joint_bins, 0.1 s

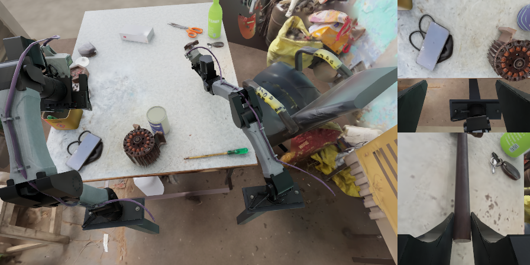R joints 20 159 127 17 11 -28, 700 -103 53, 96 15 -25, 26 -82 50, 20. L joints 10 84 111 -86 4 11, 275 351 322, 51 1 -86, -2 -100 -3, 87. Camera -158 -12 861, 48 -3 -87, -9 -100 -2

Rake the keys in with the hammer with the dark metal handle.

128 128 129 127 128 125 0 128 128 128 128 128 128 255
